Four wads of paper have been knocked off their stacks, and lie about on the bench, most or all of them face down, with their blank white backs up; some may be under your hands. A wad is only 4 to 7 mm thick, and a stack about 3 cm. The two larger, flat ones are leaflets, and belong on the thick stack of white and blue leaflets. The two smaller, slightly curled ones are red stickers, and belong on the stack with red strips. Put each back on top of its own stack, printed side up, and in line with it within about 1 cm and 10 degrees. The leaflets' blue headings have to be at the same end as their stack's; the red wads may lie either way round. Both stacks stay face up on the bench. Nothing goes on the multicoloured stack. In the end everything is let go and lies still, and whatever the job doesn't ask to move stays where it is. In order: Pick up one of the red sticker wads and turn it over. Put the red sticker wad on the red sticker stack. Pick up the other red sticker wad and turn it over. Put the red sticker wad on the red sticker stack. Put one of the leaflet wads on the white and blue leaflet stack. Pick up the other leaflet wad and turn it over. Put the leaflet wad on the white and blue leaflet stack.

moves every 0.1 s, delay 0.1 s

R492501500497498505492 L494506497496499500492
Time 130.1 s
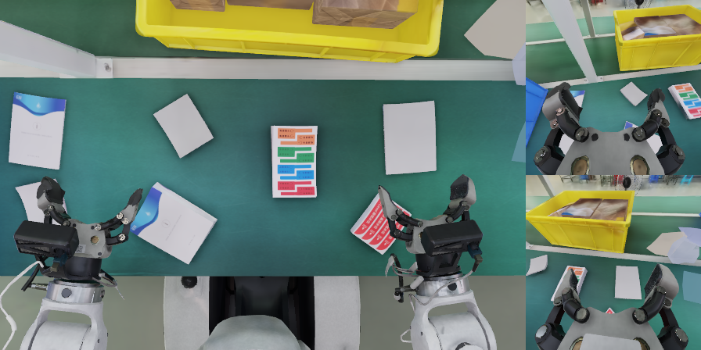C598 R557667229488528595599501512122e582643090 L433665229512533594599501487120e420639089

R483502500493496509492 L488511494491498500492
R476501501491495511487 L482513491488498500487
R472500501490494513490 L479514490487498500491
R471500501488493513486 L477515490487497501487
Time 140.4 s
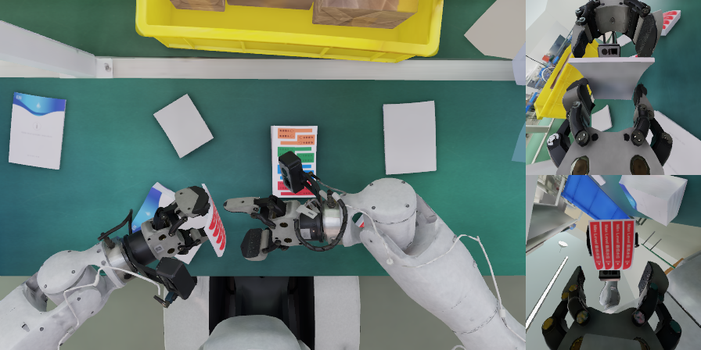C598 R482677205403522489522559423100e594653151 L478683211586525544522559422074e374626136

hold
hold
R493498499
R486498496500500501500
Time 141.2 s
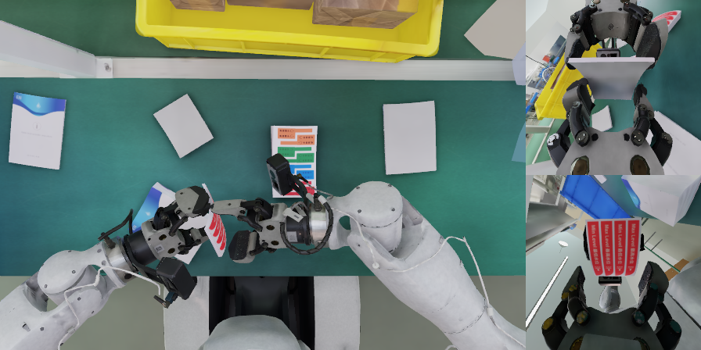C598 R476676204403521489521560423098e592654151 L478683211586525544522559422074e374626136

R501502500500500499460
R500501499500500499461
R500500498500500500474
R500498499500500500480
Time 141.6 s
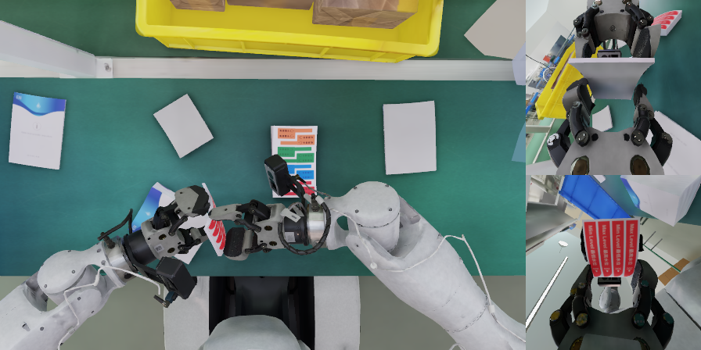C598 R476676204403521489522559422072e593653153 L478683211586525544523559423074e374626136

R500499499500500500480e506495506 L500500499499500500520
R499499499500500500480e507494508 L500500499499500500520
R508500501501499498490 L495500499499501502516
R518502503501500496490 L489501499498501503500
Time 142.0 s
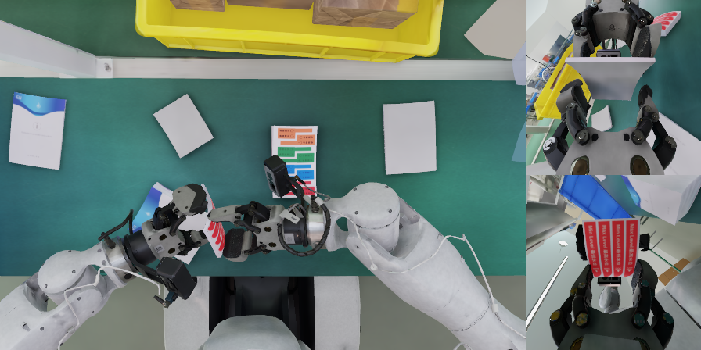C598 R476676203403521488522559423072e595651154 L478683211586526543522558422091e374625137

R527504504503501492490 L483501503496503506500
R529505502504500488490 L481501506494505509500
R530505500504500486490 L481500513495506511500
R530505499504500486490 L484501516495506511500
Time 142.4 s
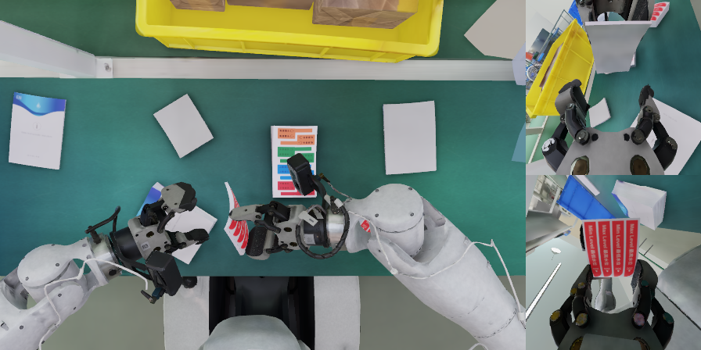C598 R487678204407534489531559425072e602647154 L472685211586538535511553416093e371620139

R530505498504500486490e525474503 L486502520495506511500
R529506497504500486490e525472504 L487503521495506511500
R529508495504500486490 L490502523496506510500
R529508494503500486490 L492503523497507509500
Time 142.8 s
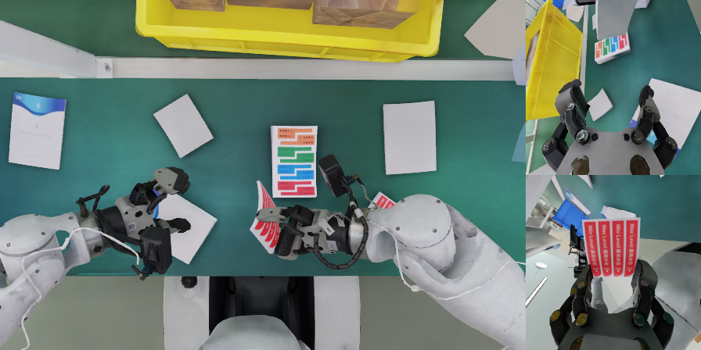C598 R499681203416553492543557429071e610638154 L467687216581554522494545411093e372619145

R529508494503500486490 L493505523498508510500
R528508495504500487490e517474501 L495505523497508510500
R528508495504500487490e517473502 L496504523497508510500
R529510494504500486490 L496505523498508510500
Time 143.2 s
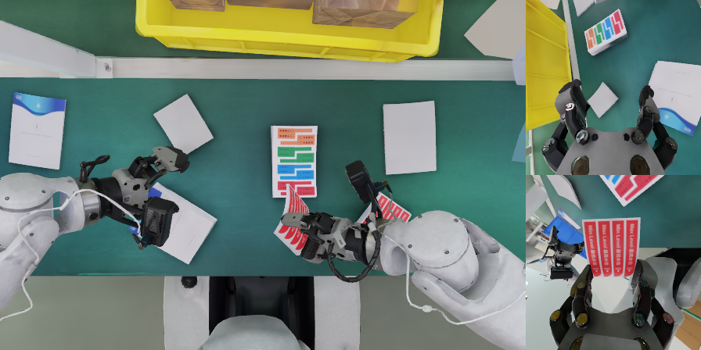C598 R510684201428569495554551433071e616630153 L464691224574567509477537410093e376623154

R528510493503500486490 L497506522499508510500
R528510492503500486490 L498507522499508510500e514492536
R527511492503500486490e510480499 L498507521500509510500e514487538
R527512491503500486490e509479500 L496508521500510511500
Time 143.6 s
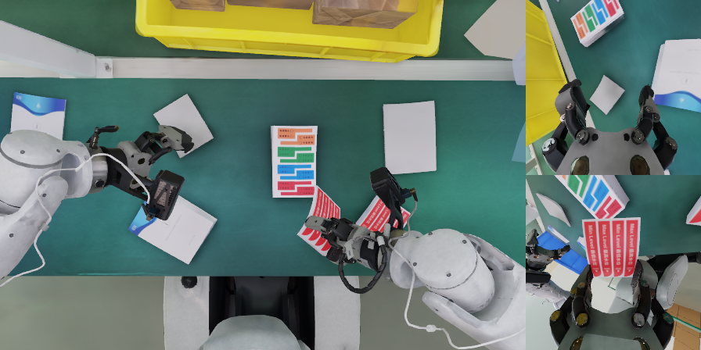C598 R522688199444583500564543436071e620624151 L463695231564577498461530413093e381623167

R528512492503500486490 L498509520501509511500
R528512492503500487490 L498509519502509511500
R527513491503500487490 L498509516502509511500
R527514491503500486490 L498510515502509511500
